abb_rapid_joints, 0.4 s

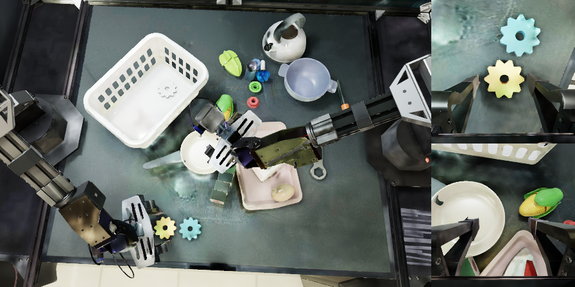R joints 15 21 13 -46 48 76, -6 8 60, 45 39 -81, 80 -57 17, 64. L joints -44 17 24 26 43 96, -230 133 16, 12 -32 -94, -94 -35 0, 62. Camera -285 5 848, 31 1 -95, 5 -100 0
T_ROB_R: MoveAbsJ [14.8,21.1,13.2,-46.1,48.0,76.0], vmax, fine, tool0;
T_ROB_R: g_MoveTo 63.6;
T_ROB_L: MoveAbsJ [-44.1,17.4,23.8,26.2,42.6,96.5], vmax, fine, tool0;
T_ROB_L: g_MoveTo 62.5;

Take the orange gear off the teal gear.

T_ROB_L: MoveAbsJ [-43.9,17.8,23.6,26.2,42.4,96.6], vmax, fine, tool0;
T_ROB_L: g_MoveTo 63.1;
